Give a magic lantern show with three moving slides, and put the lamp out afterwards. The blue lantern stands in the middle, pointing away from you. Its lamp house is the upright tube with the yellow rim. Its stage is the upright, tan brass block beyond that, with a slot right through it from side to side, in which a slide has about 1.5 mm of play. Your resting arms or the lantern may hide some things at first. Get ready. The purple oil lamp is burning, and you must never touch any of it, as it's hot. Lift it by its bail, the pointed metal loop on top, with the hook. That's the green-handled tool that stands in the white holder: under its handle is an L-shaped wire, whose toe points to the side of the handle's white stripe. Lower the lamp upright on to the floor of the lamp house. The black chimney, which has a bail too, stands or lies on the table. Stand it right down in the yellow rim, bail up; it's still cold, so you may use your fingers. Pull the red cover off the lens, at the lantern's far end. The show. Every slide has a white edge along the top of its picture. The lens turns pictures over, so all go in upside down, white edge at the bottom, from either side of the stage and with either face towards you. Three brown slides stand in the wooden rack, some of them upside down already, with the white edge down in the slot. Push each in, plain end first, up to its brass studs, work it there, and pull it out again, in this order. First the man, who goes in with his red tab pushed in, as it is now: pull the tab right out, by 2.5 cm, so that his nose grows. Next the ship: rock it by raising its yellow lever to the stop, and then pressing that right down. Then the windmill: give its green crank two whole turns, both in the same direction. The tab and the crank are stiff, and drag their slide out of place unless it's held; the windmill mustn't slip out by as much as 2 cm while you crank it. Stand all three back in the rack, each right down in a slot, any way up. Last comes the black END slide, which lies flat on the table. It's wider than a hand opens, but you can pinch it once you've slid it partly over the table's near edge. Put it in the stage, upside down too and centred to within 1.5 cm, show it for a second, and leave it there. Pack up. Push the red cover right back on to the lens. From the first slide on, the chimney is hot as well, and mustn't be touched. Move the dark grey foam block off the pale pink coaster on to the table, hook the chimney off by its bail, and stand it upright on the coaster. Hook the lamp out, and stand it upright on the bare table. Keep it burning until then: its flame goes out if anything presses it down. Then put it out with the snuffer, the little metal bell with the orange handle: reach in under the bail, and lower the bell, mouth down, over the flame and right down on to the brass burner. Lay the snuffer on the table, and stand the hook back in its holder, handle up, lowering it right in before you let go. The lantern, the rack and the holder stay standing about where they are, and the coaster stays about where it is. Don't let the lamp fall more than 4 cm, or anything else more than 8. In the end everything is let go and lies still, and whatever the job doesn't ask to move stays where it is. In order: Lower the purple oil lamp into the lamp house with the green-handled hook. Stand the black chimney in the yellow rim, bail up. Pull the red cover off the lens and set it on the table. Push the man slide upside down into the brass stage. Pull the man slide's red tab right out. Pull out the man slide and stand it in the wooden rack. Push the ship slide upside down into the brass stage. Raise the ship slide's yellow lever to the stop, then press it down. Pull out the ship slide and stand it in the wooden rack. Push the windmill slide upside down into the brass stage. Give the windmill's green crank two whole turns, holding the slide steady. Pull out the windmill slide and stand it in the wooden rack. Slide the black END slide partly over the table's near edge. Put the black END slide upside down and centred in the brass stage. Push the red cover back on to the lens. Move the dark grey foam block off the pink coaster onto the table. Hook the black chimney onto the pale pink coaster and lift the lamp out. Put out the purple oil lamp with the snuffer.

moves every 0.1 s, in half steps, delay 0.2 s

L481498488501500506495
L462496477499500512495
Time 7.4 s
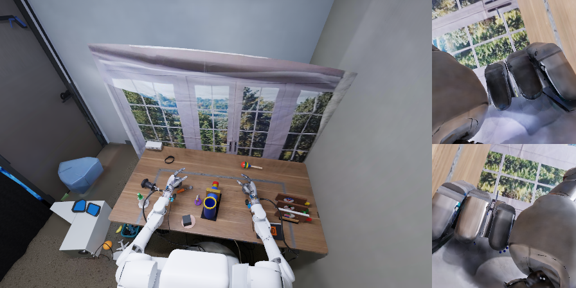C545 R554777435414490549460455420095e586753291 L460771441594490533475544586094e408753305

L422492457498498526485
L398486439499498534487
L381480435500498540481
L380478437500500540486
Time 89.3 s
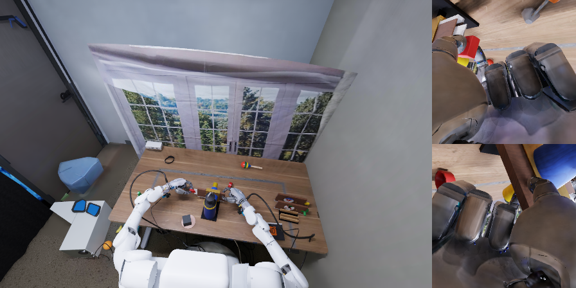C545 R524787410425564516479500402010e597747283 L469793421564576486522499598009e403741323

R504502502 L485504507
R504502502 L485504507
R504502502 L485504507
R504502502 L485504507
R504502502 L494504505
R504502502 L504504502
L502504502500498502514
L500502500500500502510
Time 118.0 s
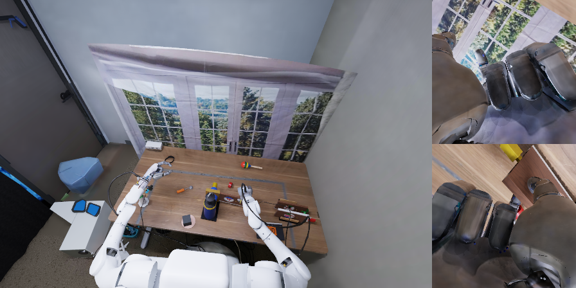C545 R555786403512599500477503403010e600743290 L438741431591534524474500597031e389741298

R496494504
R498496502
R500496502
R500496502
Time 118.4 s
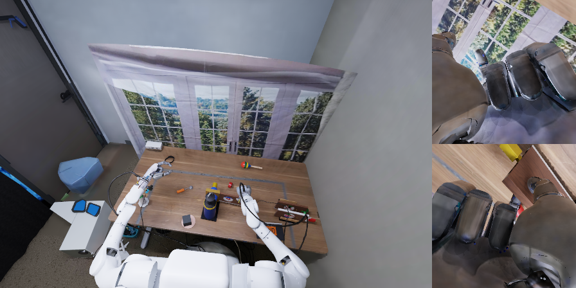C545 R554785403513599500477503403010e600743292 L438741431591534524474500597031e389741298

R500496502
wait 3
R496498504500498498493
R491498507
R487498507500496498493
R486500505498494500493
R486502503
R486502503
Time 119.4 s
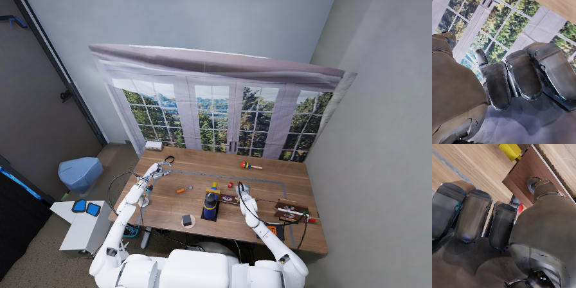C545 R552785404514599501479504402010e599743294 L438741431591534524474500597032e389741298

R484504501
R484504501e499496512
R486504499e503496510
R486504501500498502493
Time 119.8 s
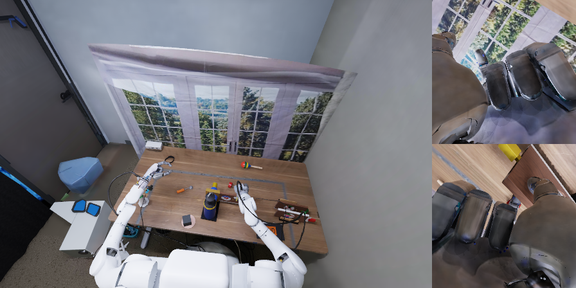C545 R549784405514599501480503402010e598744296 L438741431591534524474500597032e389741298

R486504501
R488504499
R486504499
R486504501
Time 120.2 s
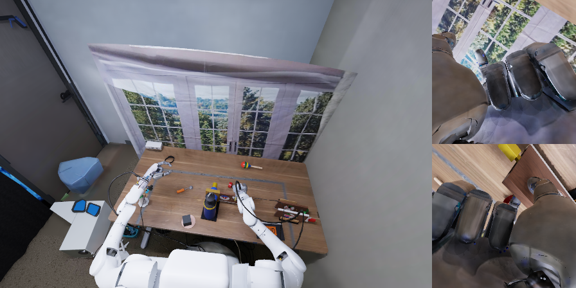C545 R547784405513599501481503402010e598744297 L438741431591534524474500597032e389741298

R484504501498498504493
R500500500500500500493
R500500500500500500493
hold
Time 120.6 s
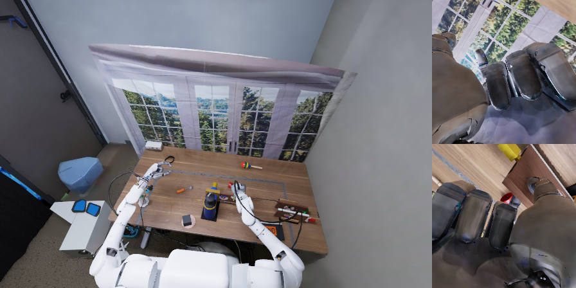C545 R545784406512599501481503402010e596744298 L438741431591534524474500597032e389741298

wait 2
R494504501
R488506499500502502493
R484506497
R486504495
R486504497500498500493
R484504499
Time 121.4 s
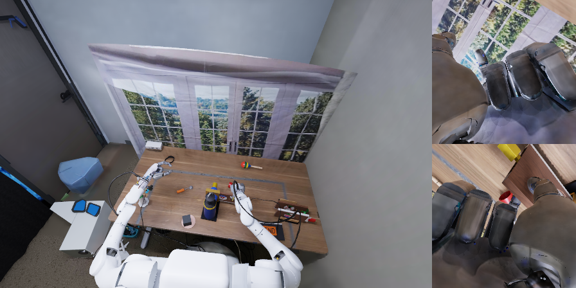C545 R543785406511599501480504402010e595745298 L438741431591534524474500597032e388741298

R484504499
R482502498
R482500498
R500500500500500500493
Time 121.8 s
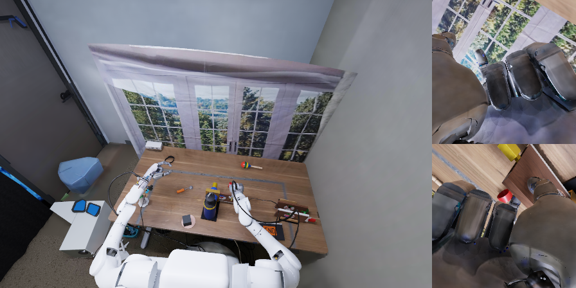C545 R541785406511599502480504402010e594746299 L438741431591534524474500597032e388741298

R500500500
hold
hold
hold
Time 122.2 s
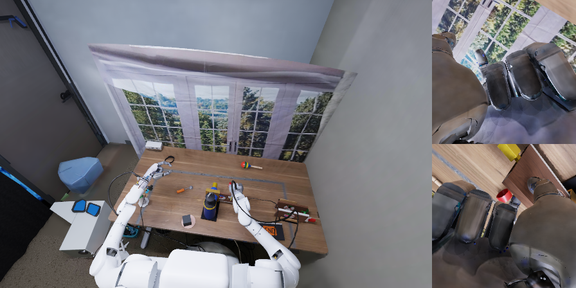C545 R541785406511599502480504402010e593746299 L438741431591534524474500597032e388741298

R494502501
R488504501500500502493
R484504501498500504493
R484504501
R486502501
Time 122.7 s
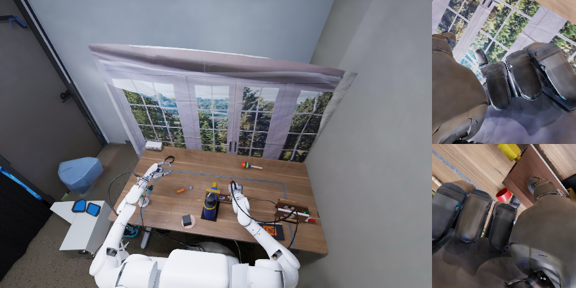C545 R540785407511599502480504402010e593746300 L438741431591534524474500597032e388741298

R486502501
R486502501
R484502501
R486502501e499494514
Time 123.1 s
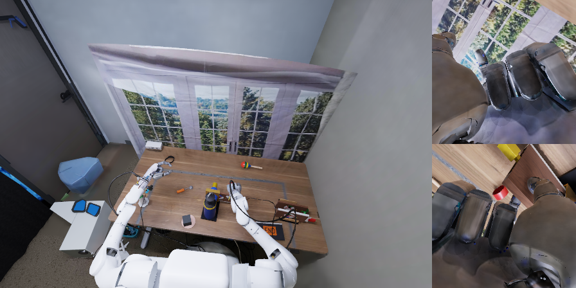C545 R537785407510600502480503402010e591747301 L438741431591534524474500597032e388741298

R486504501e499494516
R486504501
R488504501
R486504501
